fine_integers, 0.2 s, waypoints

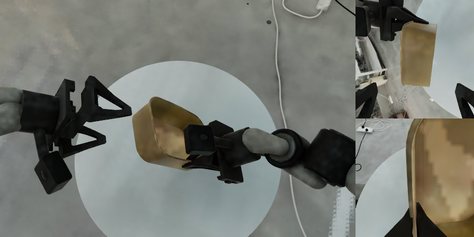R 418 -22 156, -12 78 -62, 99 9 -7, 2. L 461 102 262, 5 -77 -63, -25 60 -76, 89. Base. Camera 299 -15 709, 36 2 -93, -1 -100 -3
41789,-2193,15636,-16074,-16946,-7008,202,46095,10235,26181,3827,-27585,13198,8941,0,0,0

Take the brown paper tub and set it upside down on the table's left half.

41788,-2190,15577,-16104,-16928,-7012,99,46084,10238,26168,3835,-27586,13186,8941,-6,-6,-5
